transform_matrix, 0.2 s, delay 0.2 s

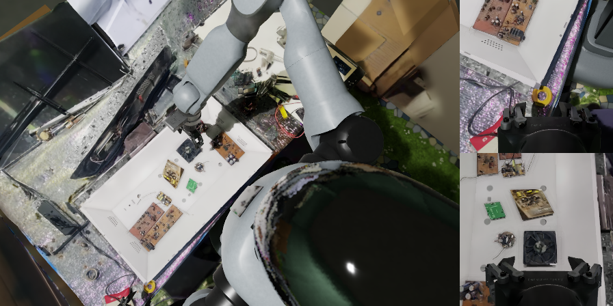R 402 -68 115, 2 26 -97, 100 -9 0, 92. L 155 481 73, 9 -24 -97, -94 -33 0, 59. Camera 101 35 1076, 14 -17 -97, -78 -63 0
right matrix: 0.088 0.996 0.020 0.402 0.962 -0.090 0.258 -0.068 0.259 -0.003 -0.966 0.115; gripper: 0.092
left matrix: 0.323 -0.943 0.087 0.155 -0.912 -0.334 -0.239 0.481 0.254 -0.002 -0.967 0.073; gripper: 0.059

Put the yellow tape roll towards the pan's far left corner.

right matrix: 0.086 0.996 0.019 0.401 0.962 -0.088 0.257 -0.068 0.258 -0.004 -0.966 0.115
left matrix: 0.324 -0.942 0.083 0.156 -0.912 -0.335 -0.238 0.476 0.252 0.002 -0.968 0.042; gripper: 0.058
